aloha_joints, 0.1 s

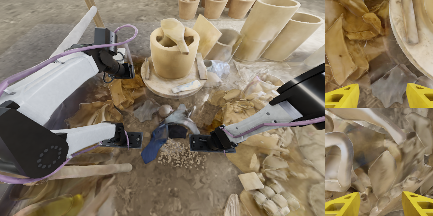R joints -69 97 75 -56 -2 -14, 133 -550 303, 12 -18 -98, -82 -58 1, 44. L joints -5 65 51 -42 -5 -7, 293 212 350, 57 3 -82, 6 -100 1, 50. Camera -97 -8 737, 46 5 -89, 5 -100 -3
[-0.092, 1.128, 0.893, -0.738, -0.079, -0.126, 0.53, -1.200, 1.685, 1.311, -0.980, -0.041, -0.244, 0.46]

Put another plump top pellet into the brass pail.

[-0.092, 1.128, 0.893, -0.738, -0.079, -0.126, 0.53, -1.314, 1.627, 1.267, -0.968, -0.096, -0.358, 0.48]
